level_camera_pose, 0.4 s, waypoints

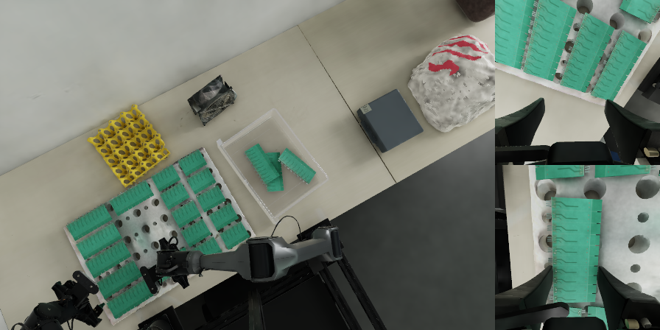R -227 1054 -157, -10 99 -14, -51 7 86, 59. L -467 982 -245, 1 100 -1, 78 -1 -63, 82. Camera 1111, 0 99 15, 100 0 0
R443763211490599486449507586059 L383746189501600499578499437082

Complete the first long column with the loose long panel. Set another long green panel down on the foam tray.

R442764210488598486449506586049
